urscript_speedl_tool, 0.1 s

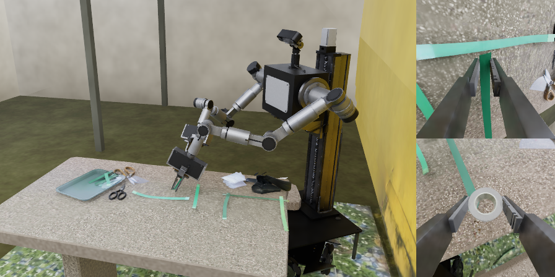R -103 772 1816, -35 79 -50, -81 2 59, 41. L -148 804 1558, -42 91 6, -87 -42 25, 13. Camera 851, 0 34 94, 100 0 0

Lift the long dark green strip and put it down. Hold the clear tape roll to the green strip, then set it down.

speedl(in_tool([0.119, 0.009, 0.120, -0.01, 0.05, 0.12]), a=5) # right
rq_move(159) # right
speedl(in_tool([0.000, 0.000, 0.000, 0.00, 0.00, 0.00]), a=5) # left
rq_move(240) # left
